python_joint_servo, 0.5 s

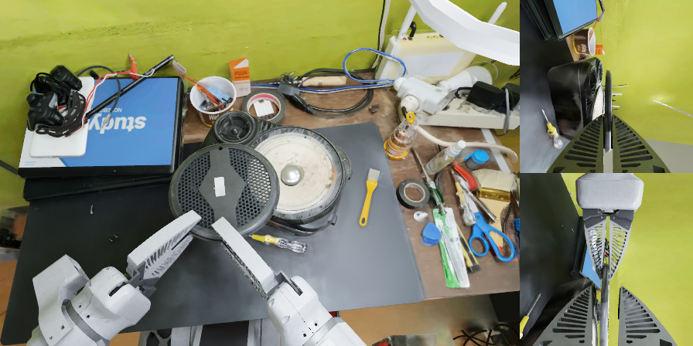R joints -29 -72 -116 -128 -29 -25 -34, 481 -22 175, 73 67 -12, 14 2 99, 44. L joints 111 10 -2 -117 -105 35 11, 500 33 171, 78 -61 -14, 14 -4 99, 12. Camera 363 -97 652, 42 6 -91, 4 -100 -4
right.servo_j([-0.512, -1.257, -2.025, -2.235, -0.499, -0.438, -0.601])
right.gripper.move(0.044)
left.servo_j([1.932, 0.175, -0.042, -2.047, -1.829, 0.614, 0.195])
left.gripper.move(0.012)

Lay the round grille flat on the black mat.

right.servo_j([-0.505, -1.465, -2.065, -2.239, -0.563, -0.270, -0.672])
right.gripper.move(0.050)
left.servo_j([2.186, 0.094, -0.086, -2.253, -1.725, 0.488, 0.155])
left.gripper.move(0.005)
